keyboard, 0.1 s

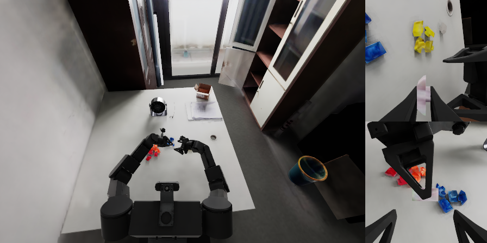R -32 1037 613, -84 44 30, 34 0 94, 73. L -79 1049 629, 79 60 6, 60 -77 -22, 15. Camera 1158, 1 77 63, 100 -1 0

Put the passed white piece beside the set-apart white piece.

R> a5 f3 w3 L> x5
